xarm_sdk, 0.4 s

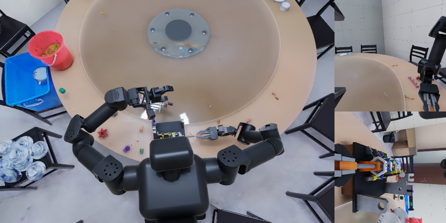R 219 -210 113, -1 96 -26, 100 1 0, 14. L 416 -44 394, 16 -95 -28, -4 28 -96, 103. Camera 10 4 1258, 33 -1 -94, -9 -100 -2
right.set_servo_cartesian([219.1, -209.6, 112.9, 179.1, -74.7, 91.3])
right.set_gripper_position(113)
left.set_servo_cartesian([415.6, -43.7, 394.0, -106.4, 0.5, -170.4])
left.set_gripper_position(818)

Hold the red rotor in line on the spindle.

right.set_servo_cartesian([219.1, -209.4, 112.9, 179.2, -74.8, 91.2])
right.set_gripper_position(0)
left.set_servo_cartesian([445.7, 1.0, 380.4, -103.2, -9.8, -162.8])
left.set_gripper_position(823)
